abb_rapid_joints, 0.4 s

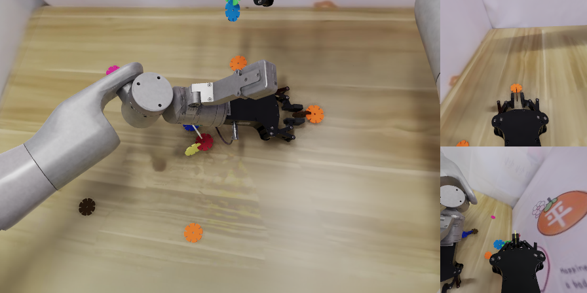R joints 53 32 -53 -48 30 -33 62, 567 -80 222, 20 95 -25, 85 -4 52, 1. L joints -38 7 66 -59 -14 12 -34, 437 -158 23, 16 -79 -59, -99 -14 -9, 16. Camera 142 -219 713, 32 25 -92, 8 -97 -23
T_ROB_R: MoveAbsJ [53.0,32.3,-53.0,-48.3,30.0,-33.3,62.0], vmax, fine, tool0;
T_ROB_R: g_MoveTo 1.0;
T_ROB_L: MoveAbsJ [-38.3,7.1,65.6,-59.4,-14.4,11.8,-34.0], vmax, fine, tool0;
T_ROB_L: g_MoveTo 16.5;

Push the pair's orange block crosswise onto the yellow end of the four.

T_ROB_R: g_MoveTo 0.0;
T_ROB_L: MoveAbsJ [-38.6,5.7,65.8,-57.5,-14.3,11.2,-33.8], vmax, fine, tool0;
T_ROB_L: g_MoveTo 0.0;
